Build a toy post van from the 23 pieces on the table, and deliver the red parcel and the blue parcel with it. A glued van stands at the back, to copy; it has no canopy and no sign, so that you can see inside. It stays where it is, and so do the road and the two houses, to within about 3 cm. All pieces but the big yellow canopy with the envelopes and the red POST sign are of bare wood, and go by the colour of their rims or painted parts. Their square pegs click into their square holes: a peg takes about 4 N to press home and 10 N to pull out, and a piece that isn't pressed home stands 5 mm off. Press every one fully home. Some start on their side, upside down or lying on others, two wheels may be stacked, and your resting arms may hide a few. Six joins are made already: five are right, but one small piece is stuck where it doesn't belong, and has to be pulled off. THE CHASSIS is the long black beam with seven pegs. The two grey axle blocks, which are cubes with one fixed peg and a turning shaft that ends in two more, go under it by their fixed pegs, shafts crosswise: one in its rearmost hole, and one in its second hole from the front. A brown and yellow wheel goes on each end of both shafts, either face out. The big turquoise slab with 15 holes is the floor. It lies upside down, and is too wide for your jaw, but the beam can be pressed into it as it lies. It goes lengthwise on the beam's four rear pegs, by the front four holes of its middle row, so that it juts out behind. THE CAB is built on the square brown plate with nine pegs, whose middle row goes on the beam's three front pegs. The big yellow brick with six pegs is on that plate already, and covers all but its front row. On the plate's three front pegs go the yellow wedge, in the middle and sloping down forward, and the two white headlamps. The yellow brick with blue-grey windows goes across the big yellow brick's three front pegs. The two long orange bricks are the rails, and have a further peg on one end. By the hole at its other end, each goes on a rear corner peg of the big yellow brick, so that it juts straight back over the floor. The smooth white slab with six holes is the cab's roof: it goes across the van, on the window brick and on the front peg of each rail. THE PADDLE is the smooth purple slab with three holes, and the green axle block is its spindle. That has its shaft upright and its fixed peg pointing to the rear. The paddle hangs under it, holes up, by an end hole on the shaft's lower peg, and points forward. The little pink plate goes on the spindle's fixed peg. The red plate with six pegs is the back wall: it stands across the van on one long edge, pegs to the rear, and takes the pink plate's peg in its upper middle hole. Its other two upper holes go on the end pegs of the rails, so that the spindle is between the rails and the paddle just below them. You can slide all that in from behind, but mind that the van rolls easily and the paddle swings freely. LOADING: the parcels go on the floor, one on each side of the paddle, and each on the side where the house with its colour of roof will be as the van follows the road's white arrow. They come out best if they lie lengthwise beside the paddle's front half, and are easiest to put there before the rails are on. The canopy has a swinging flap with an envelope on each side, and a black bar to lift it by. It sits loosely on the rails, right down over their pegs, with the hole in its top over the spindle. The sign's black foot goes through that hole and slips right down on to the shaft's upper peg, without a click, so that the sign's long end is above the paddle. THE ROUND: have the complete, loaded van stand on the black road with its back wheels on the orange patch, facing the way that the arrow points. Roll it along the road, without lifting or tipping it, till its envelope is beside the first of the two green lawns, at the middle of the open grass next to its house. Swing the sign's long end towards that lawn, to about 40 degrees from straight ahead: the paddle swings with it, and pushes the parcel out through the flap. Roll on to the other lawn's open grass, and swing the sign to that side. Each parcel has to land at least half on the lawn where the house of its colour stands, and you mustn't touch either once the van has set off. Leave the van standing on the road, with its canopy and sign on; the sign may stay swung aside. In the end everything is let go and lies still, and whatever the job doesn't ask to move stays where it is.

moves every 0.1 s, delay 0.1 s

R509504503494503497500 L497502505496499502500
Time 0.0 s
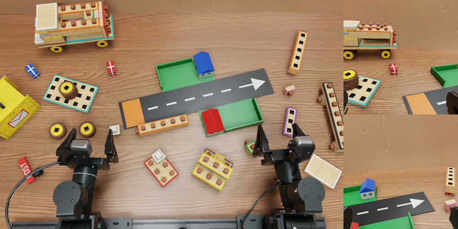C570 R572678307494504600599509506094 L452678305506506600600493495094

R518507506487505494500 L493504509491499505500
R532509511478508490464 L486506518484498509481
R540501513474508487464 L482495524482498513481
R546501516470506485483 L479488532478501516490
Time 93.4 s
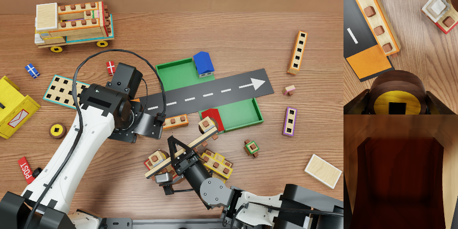C570 R503686300447507584470405488027 L482685307511599511471514405051

R505510502501505494490 L571445492512538495490
R504510501500504494490 L571448491511538495490
R503510501500504495490 L572452490509539496490
R503509501500503496490 L568458490508537496490
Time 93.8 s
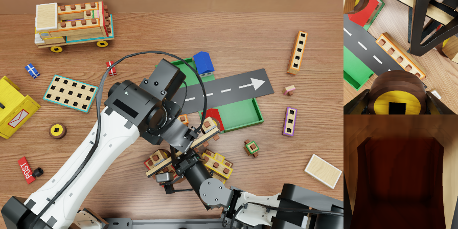C570 R504687300449507586467407488027 L505668304522596515436526427051

R502506501500502497490 L565463491509535496490
L547480494506525497490
L531494497504516498490
L515501499502508499490
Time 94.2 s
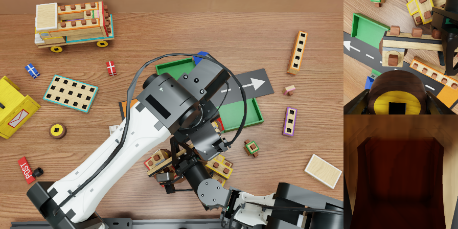C570 R505689301451509587464408489027 L521660302529595514420532450051

L510499499501505499490
L509497499501503499490
L509497499
L509497499
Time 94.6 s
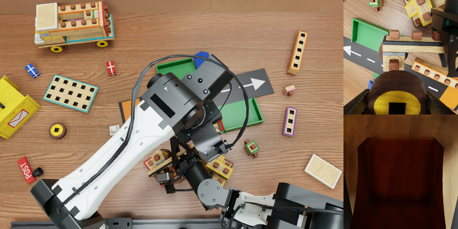C570 R505689301451509587464408489027 L521661302529595513418531452051

L508496499
L506497500
L504498500
L502499500
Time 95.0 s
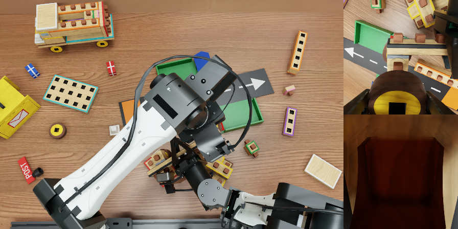C570 R505689301451509587464408489027 L523660301530595513418532453051

hold
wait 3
L503506500500500498490
L505512501500500497490
L503517498499500498490
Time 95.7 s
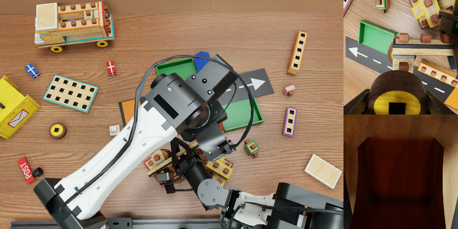C570 R505689301451509587464408489027 L526661303533593515419537455051

L498518494498500499490
L497513493
L495507492
L495504493
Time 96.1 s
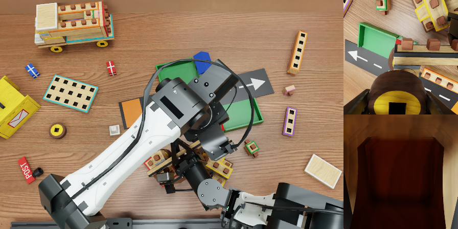C570 R505689301451509587464408489027 L527667303533593514418536455051

L495504496
L495504496
L494504496
L494504496
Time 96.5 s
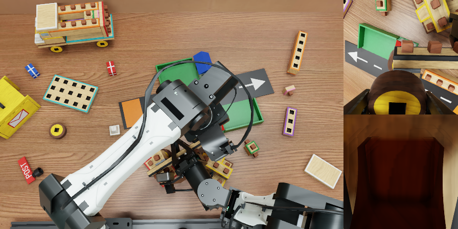C570 R505689301451509587464408489027 L527668303534593514419537455051

L493503496
L493502496
L493501496
L493501496
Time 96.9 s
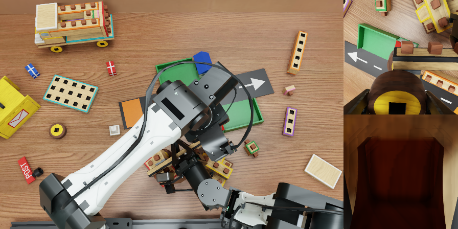C570 R505689301451509587464408489027 L527668303534593514419537455051

L493501496
L494500497
L496498498
L498499499
